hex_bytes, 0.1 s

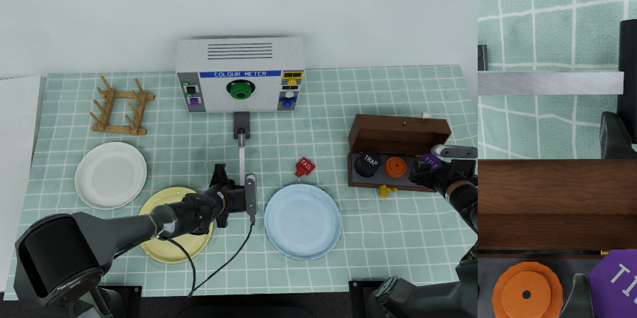R 435 785 305, 4 69 72, 100 2 -7, 50. L -39 817 259, 23 84 49, 1 50 -87, 18. Camera 858, -2 92 38, 100 2 0

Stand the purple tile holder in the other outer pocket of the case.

7EF806813800800800EAC800800800800800800FFF
